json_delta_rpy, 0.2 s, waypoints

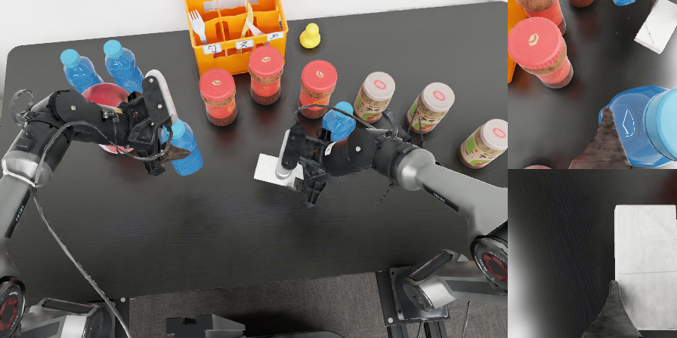R 228 -102 78, 17 43 -89, 94 -35 1, 49. L 280 103 179, 12 -58 -81, -98 -21 0, 53. Camera -46 -5 895, 34 -2 -94, -11 -99 -1

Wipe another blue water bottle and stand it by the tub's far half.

{"right": {"position": {"x": -70.6, "y": -8.3, "z": 13.0}, "rotation": {"roll": 2.5, "pitch": -0.4, "yaw": -4.8}, "grip": 0.34}, "left": {"position": {"x": -16.6, "y": 87.8, "z": -3.0}, "rotation": {"roll": 0.0, "pitch": 0.5, "yaw": 15.3}, "grip": 0.38}}
